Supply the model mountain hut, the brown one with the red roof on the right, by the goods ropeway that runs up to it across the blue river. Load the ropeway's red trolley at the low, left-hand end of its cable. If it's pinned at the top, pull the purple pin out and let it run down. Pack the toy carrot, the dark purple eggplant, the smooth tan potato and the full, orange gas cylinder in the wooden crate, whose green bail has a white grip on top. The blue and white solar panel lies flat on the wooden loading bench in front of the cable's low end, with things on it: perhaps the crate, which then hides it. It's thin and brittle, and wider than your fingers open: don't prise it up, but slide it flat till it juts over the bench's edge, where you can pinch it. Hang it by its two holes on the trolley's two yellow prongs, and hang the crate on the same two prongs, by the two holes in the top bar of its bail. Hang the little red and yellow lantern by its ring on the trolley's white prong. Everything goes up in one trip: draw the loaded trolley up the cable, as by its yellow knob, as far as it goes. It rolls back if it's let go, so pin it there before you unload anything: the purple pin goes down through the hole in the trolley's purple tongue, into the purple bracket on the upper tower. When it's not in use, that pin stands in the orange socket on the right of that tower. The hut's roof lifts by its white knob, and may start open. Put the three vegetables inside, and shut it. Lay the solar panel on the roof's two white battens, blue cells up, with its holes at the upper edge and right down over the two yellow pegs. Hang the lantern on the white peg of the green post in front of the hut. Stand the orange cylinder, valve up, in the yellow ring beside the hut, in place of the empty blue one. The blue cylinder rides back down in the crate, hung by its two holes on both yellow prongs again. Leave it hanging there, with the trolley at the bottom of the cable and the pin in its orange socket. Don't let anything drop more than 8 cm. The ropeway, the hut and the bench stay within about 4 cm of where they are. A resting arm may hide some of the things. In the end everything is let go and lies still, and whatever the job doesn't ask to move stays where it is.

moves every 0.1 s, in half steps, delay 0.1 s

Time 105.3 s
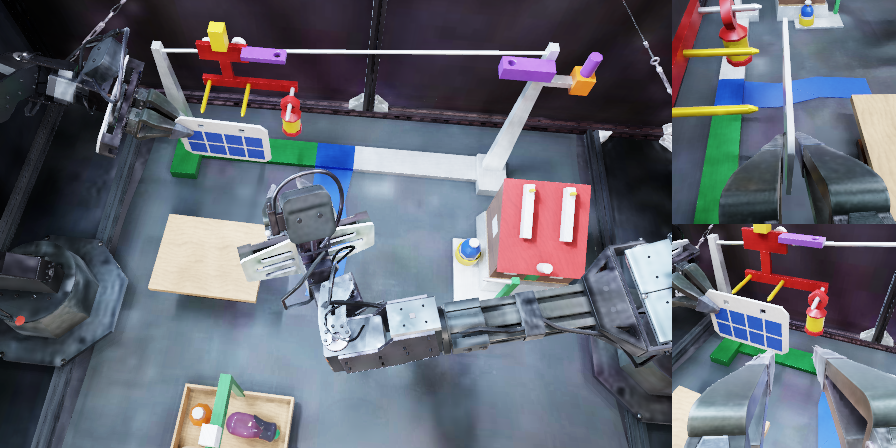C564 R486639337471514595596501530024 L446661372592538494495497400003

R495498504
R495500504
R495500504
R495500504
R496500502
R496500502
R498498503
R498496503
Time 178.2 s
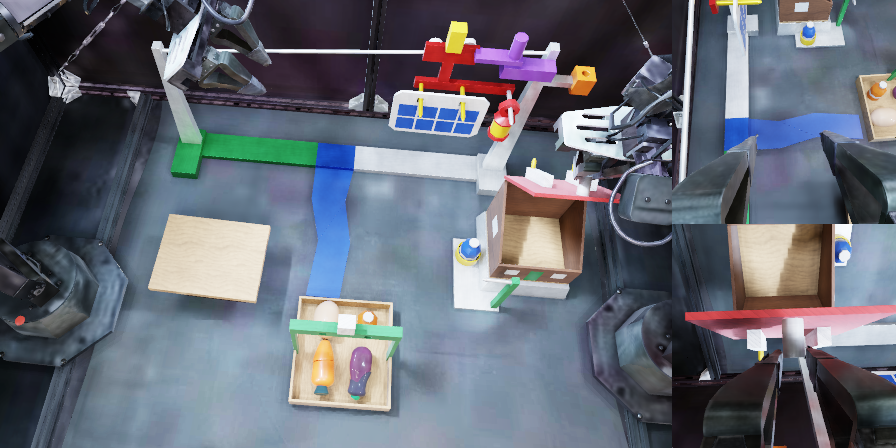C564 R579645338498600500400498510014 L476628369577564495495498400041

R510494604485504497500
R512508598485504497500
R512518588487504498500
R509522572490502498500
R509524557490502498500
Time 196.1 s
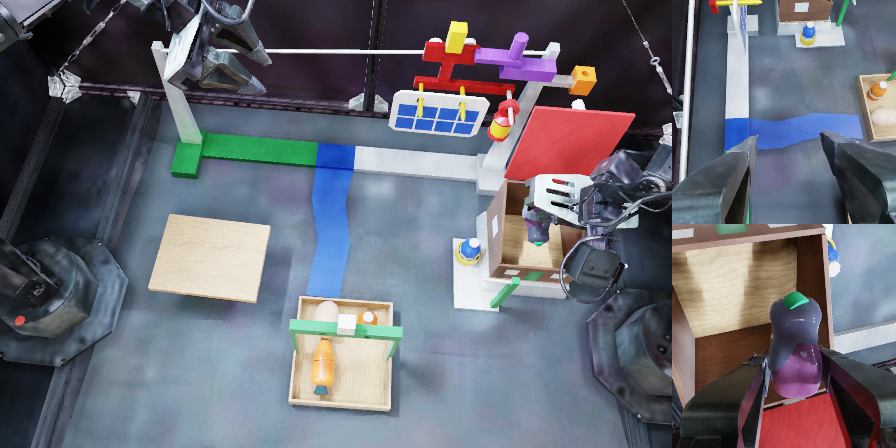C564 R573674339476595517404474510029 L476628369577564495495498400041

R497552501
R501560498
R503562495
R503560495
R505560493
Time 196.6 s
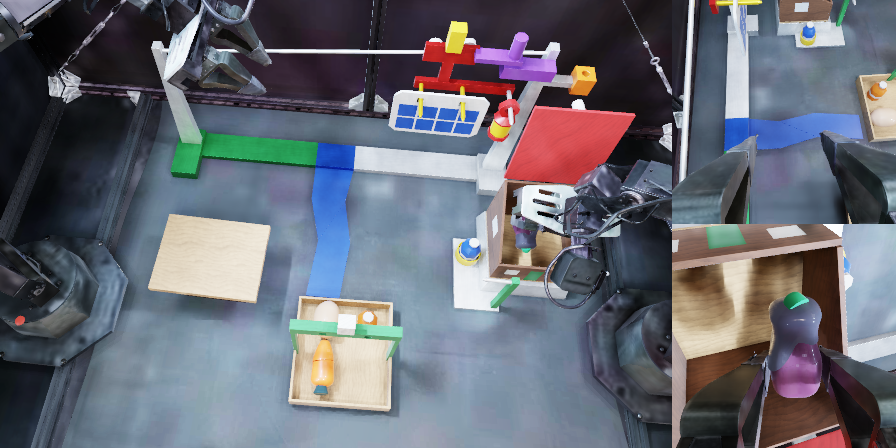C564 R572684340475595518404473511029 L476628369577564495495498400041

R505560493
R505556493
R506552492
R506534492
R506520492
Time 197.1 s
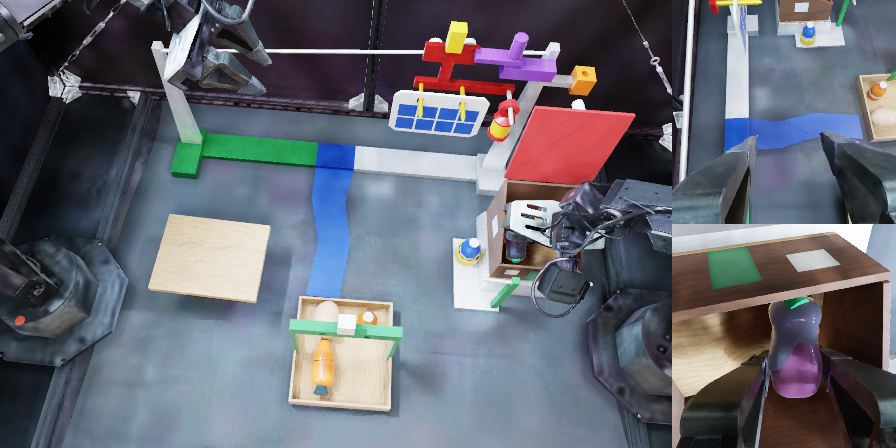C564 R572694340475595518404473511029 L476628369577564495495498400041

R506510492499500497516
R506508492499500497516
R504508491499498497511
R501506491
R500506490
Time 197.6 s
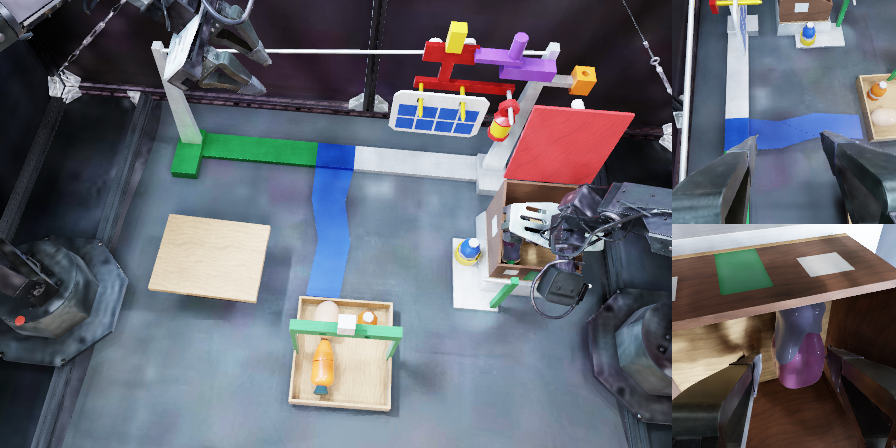C564 R572695340476595519404474511042 L476628369577564495495498400041

R500506490
R500506490
R500506490
R500506490
R501506491
R500504493
R501502496
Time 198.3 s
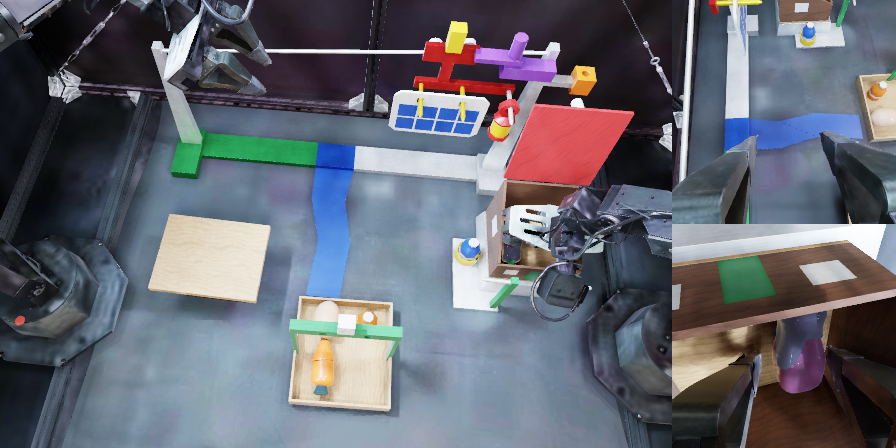C564 R572696339476595518404474510043 L476628369577564495495498400041

hold
hold
hold
hold
hold
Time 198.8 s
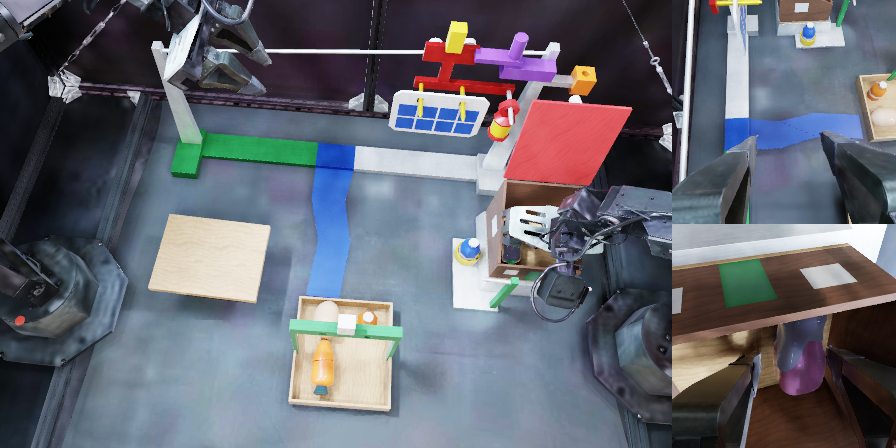C564 R572696339476595518404474510043 L476628369577564495495498400041

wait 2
R502482501
R502460501
R498432503
R495412507
R494402501
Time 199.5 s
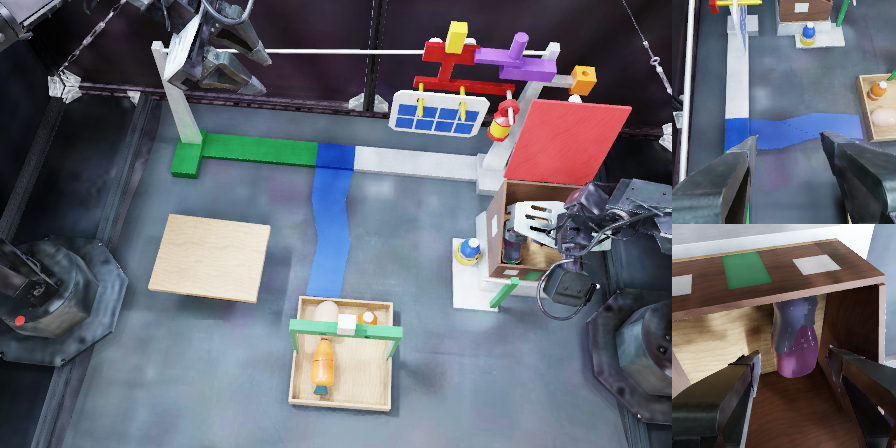C564 R573690338477596517404475511043 L476628369577564495495498400041

R492402497
R479420464502488504500
R466438437504476508500
R453454407501464506506
R448464393501460503506
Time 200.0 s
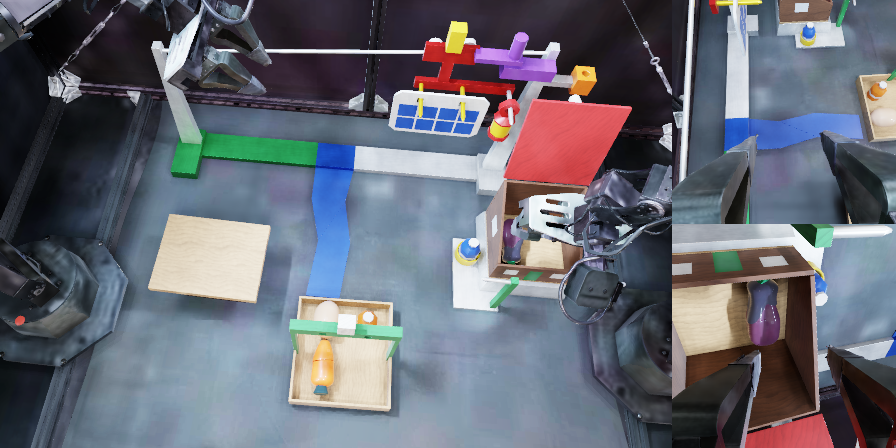C564 R569675330474595515404473502044 L476628369577564495495498400041

R444468384498460496507
R443468382497460493500
R442470377498464489505
R440470373497468486500
R427476377501476481506
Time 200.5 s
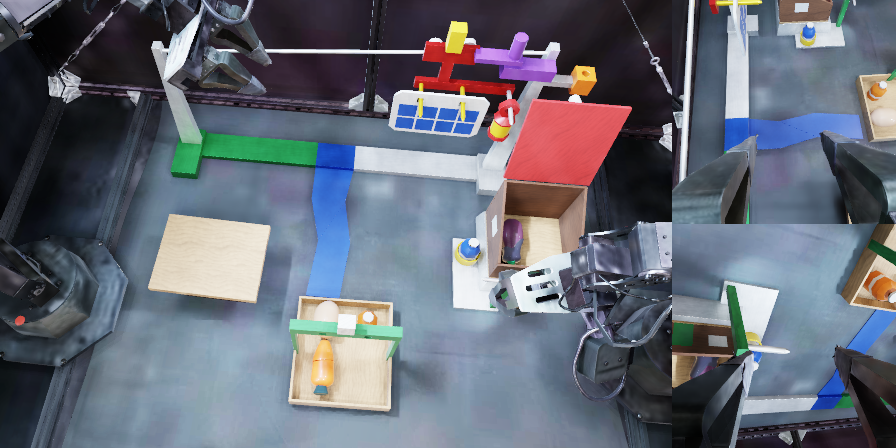C564 R558669302475597505406477474053 L476628369577564495495498400041

R417480384505486479500
R403494411508502478500
R395504437509514480500
R386518472511526484500
R378526491512530486500
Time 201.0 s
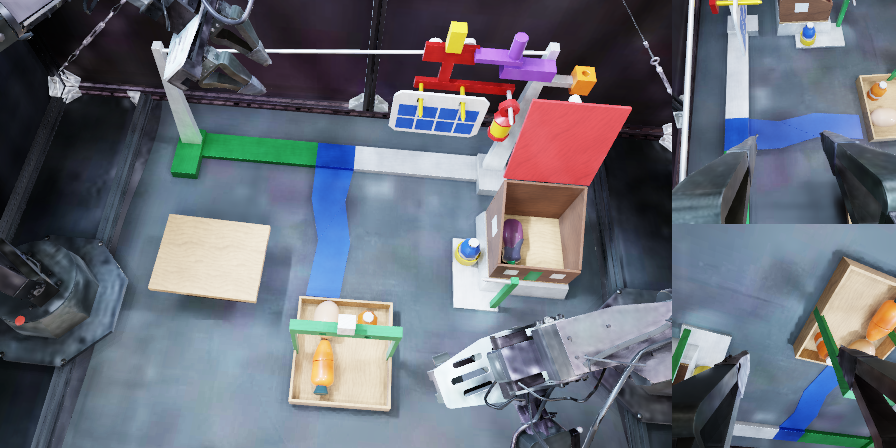C564 R539670281492599507404495471058 L476628369577564495495498400041

R372532506510532492500
R368534515508534496500
R368532523506534502500
R369530528505532506500
R389530530503524509500
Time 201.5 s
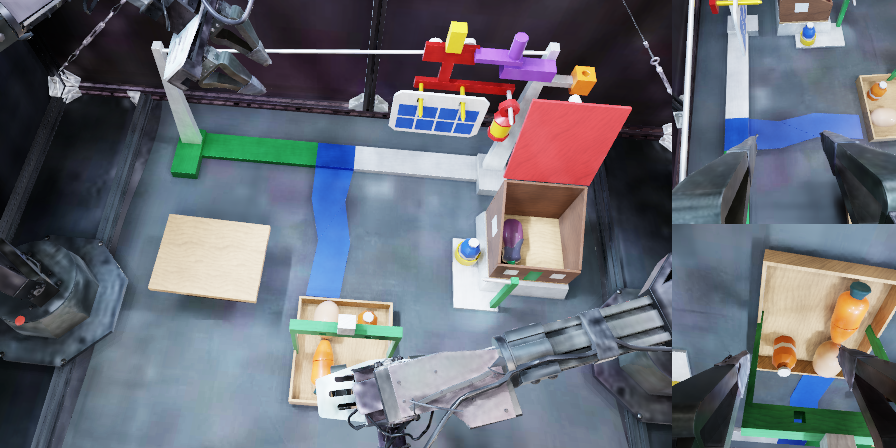C564 R514680279502599514400503492058 L476628369577564495495498400041

R407532528502518511500
R442526528502510508500
R467522526501506503500
R482502522
R486486520499504504500
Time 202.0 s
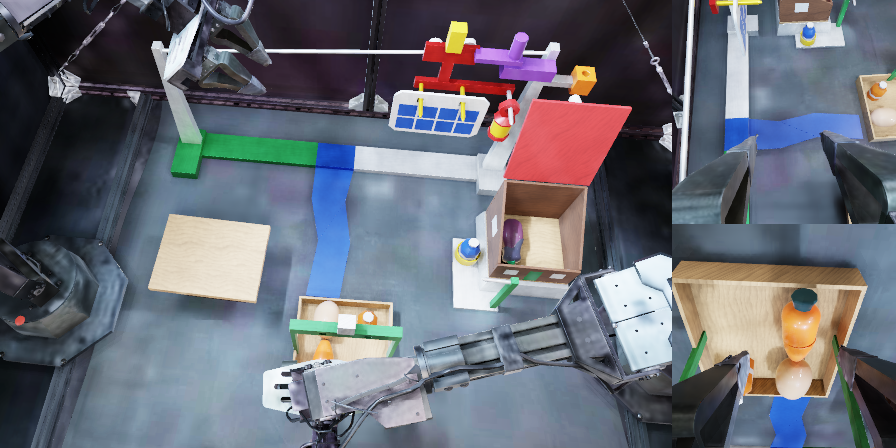C564 R499692282503599516400503503058 L476628369577564495495498400041

R487474518500502507500
R489472516500502507500
R489472516500502507500
R490472515500502507500
R490472515500502507500
R491472516500502507500
R491472516500502507500
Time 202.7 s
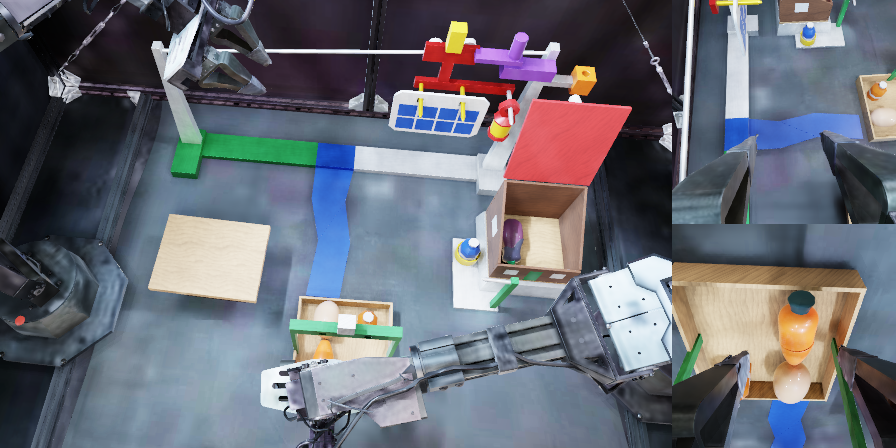C564 R498693283503599516400502503058 L476628369577564495495498400041

R491474516
R493474517
R494472515
R494474515
R494474515
R494472515
R494474515
R495476511
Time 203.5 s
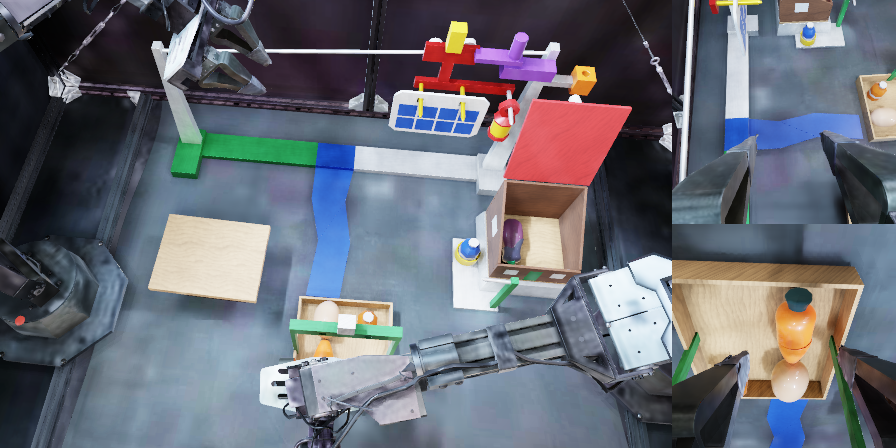C564 R497693283502599516400502503058 L476628369577564495495498400041

R497482505
R497490501
R498496499
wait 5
R499514502500502500495
R498530506500506500495
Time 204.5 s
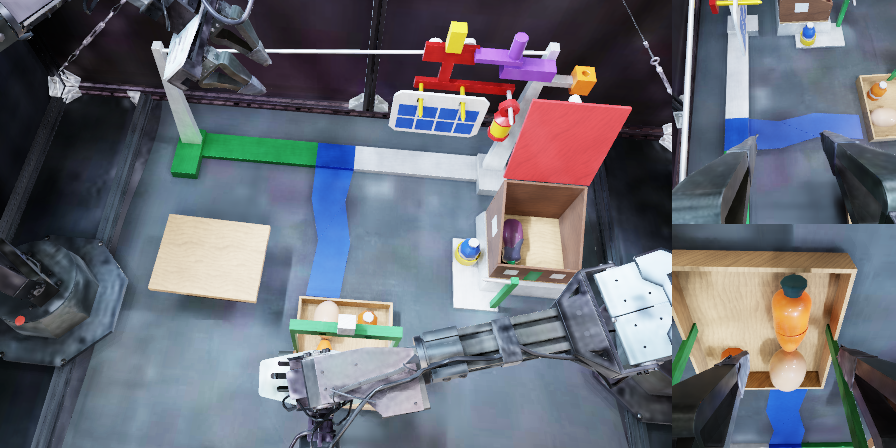C564 R497690285500599516400500504057 L476628369577564495495498400041

R499550512499508497491
R501568516501510496493
R504580515501506496500
R507582515501504496500
R508574510502502494500
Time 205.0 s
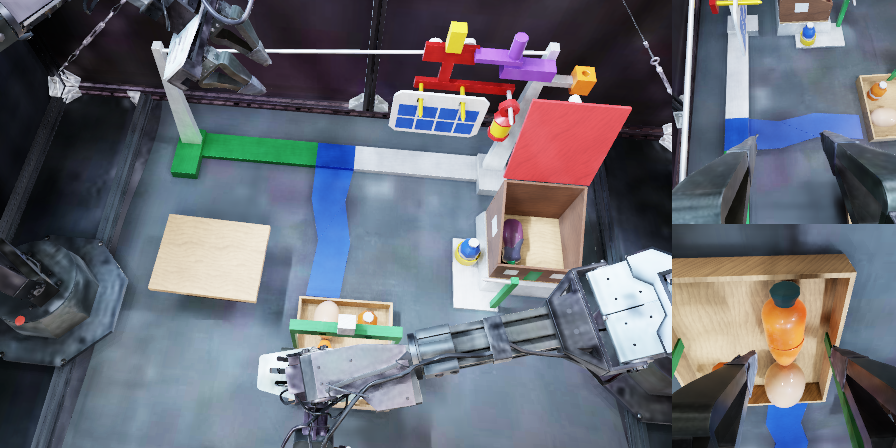C564 R495697287498599515400497508048 L476628369577564495495498400041

R508568510502502494500
R508550506500502493500
R509538504500502493500
R509530504502502494500
R509526501
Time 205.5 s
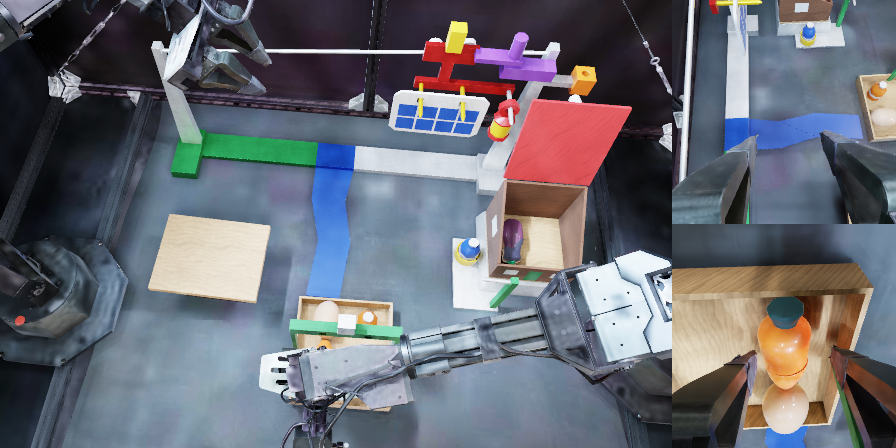C564 R495703288499599515400498508048 L476628369577564495495498400041

R509526501
R510526502
R512526501499500494493
R509526501499500494493
R509524501502500494486
R509520501501502496486
R507522500501500496486
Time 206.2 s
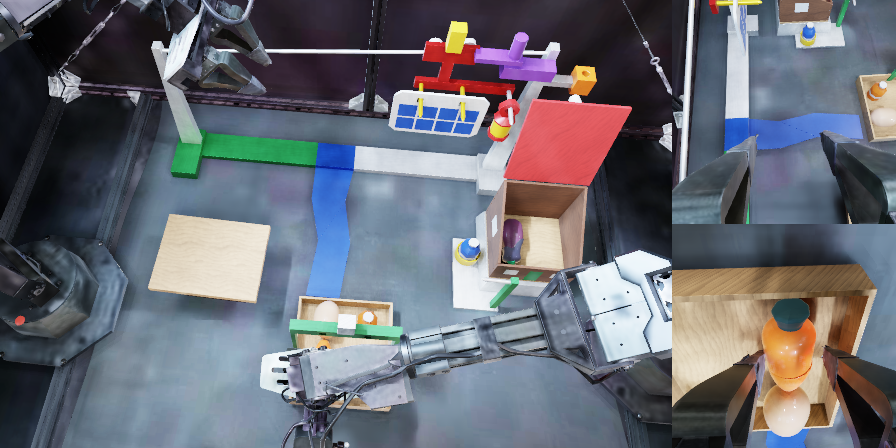C564 R495704288499599515400498508034 L476628369577564495495498400041

R507522500501500496486
R509520501502500494486
R509520501502502494486
R507520500501502496493
R506522499501500496493
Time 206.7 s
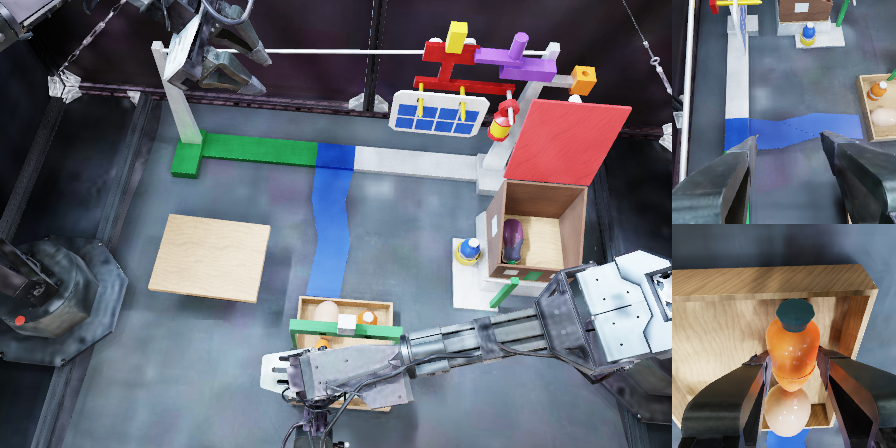C564 R495704288499599515400498508028 L476628369577564495495498400041

R506522499501500496493
R507520500
R507520500
R507522500
R507522500
R507520500
R507520500
R507520500
R507522500
R507522500
R507520500
R507520500
R507520500
R507522500
R507522500
R507520500
R507520500501500496515
R507520500501500496515
R507520500501500496510
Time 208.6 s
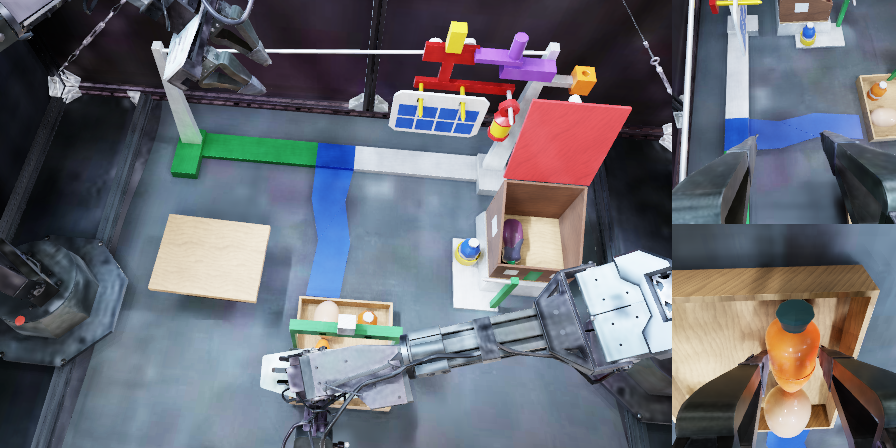C564 R496705288500599515400498508036 L476628369577564495495498400041

R504512501
R504510501
R503508499
R506512499
R506520499
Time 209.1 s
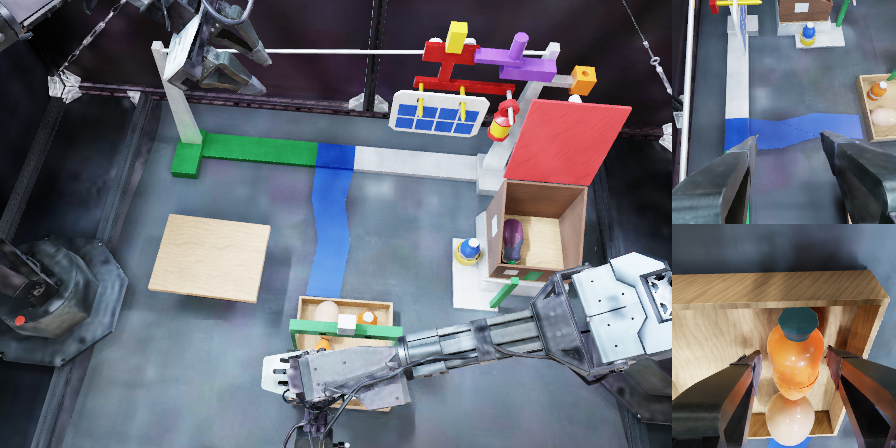C564 R496706288501599515400499508042 L476628369577564495495498400041

R506516499
R504512501
R502506501
hold
R500502500500502500493
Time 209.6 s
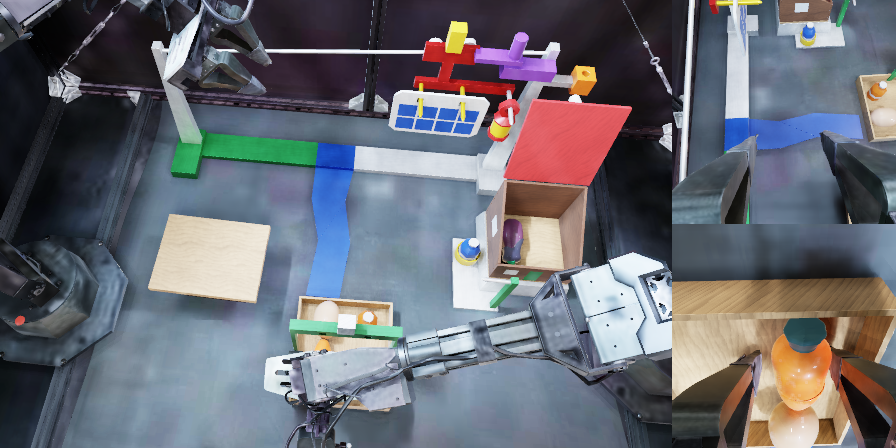C564 R497708288501599515400500508042 L476628369577564495495498400041

R501502498500502500493
R501502498500502500486
R500502500500500500486
R500502500500500500486
R502502501501500498486
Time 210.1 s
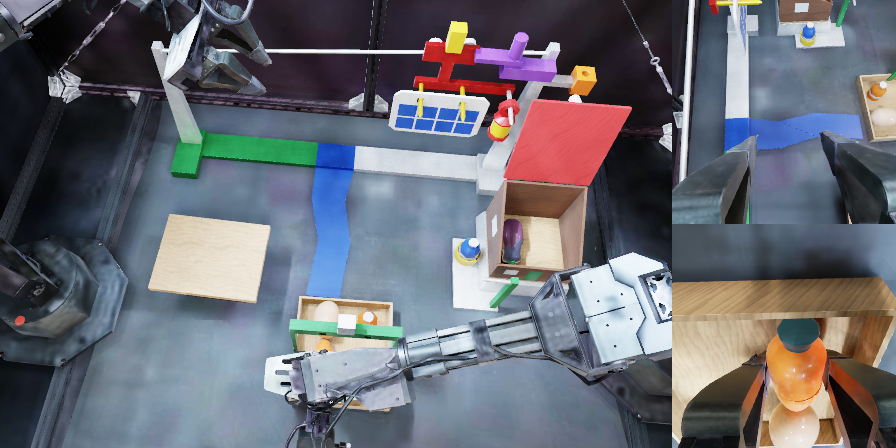C564 R497709288501599515400500509028 L476628369577564495495498400041

R502502501501500498486
R500502500500500500493
R500502500500500500493
R500502500500500500493
hold
